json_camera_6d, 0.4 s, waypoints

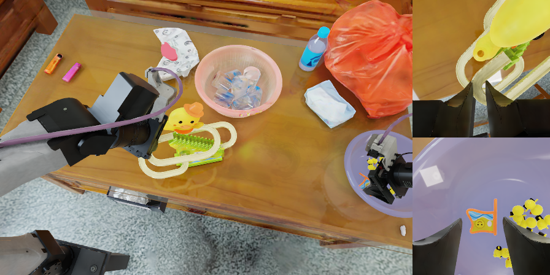R 444 120 687, -41 7 91, 64 -68 35, 58. L -129 14 600, 27 -4 96, 86 47 -22, 17. Camera 705, 0 -43 -90
{"right": {"position": [0.444, 0.120, 0.687], "rotation": [-0.645, -0.726, -0.238, 0.642, -0.684, 0.346], "gripper": 0.058}, "left": {"position": [-0.129, 0.014, 0.600], "rotation": [0.441, -0.883, -0.159, 0.857, 0.467, -0.218], "gripper": 0.017}}

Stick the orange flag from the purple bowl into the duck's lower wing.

{"right": {"position": [0.447, 0.128, 0.695], "rotation": [-0.643, -0.729, -0.237, 0.646, -0.681, 0.344], "gripper": 0.059}, "left": {"position": [-0.129, 0.014, 0.600], "rotation": [0.442, -0.883, -0.159, 0.856, 0.468, -0.218], "gripper": 0.010}}
